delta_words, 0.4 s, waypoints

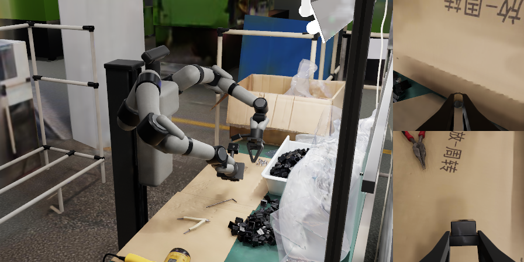R 147 775 1587, 18 67 72, 97 0 -24, 23. L 249 774 1751, -14 87 -48, 30 50 81, 7. Base. Camera 860, 0 34 94, 100 0 0

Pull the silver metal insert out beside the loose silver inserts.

R left 2 down 4 away 6 tipnear 3 tipleft 1 close 23 L right 13 down 5 away 20 tipaway 5 cw 1 tipright 2 close 7 B500500500
